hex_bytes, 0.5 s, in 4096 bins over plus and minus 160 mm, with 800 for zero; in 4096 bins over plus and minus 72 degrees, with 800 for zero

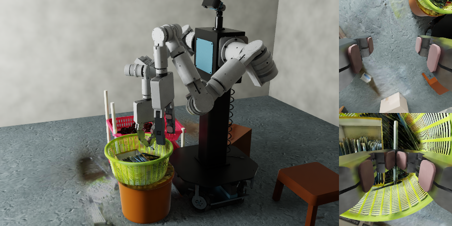R -128 842 1749, 0 100 -1, 85 0 52, 14. L -14 600 1335, 5 100 1, 40 -3 92, 102. Camera 1273, 0 34 94, 100 0 0

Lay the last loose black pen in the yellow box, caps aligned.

68524D9788F880480BDCB800800800800800800000
